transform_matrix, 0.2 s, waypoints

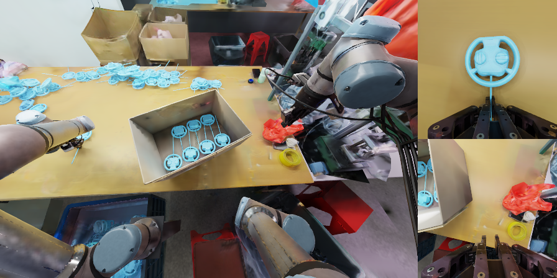R 380 -330 353, 0 0 -100, 24 -97 0, 20. L 487 807 18, 6 18 -98, 16 -97 -17, 4. Camera 75 18 755, 51 -5 -86, -5 -100 3
right matrix: 0.971 0.239 0.003 0.380 0.239 -0.971 -0.001 -0.330 0.003 0.002 -1.000 0.353; gripper: 0.020
left matrix: 0.986 0.158 0.055 0.487 0.145 -0.972 0.182 0.807 0.082 -0.172 -0.982 0.018; gripper: 0.004

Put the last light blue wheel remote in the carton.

right matrix: 0.971 0.239 0.011 0.379 0.239 -0.971 -0.006 -0.330 0.009 0.009 -1.000 0.353; gripper: 0.019
left matrix: 0.986 0.157 0.059 0.483 0.144 -0.972 0.184 0.794 0.086 -0.173 -0.981 0.087; gripper: 0.000
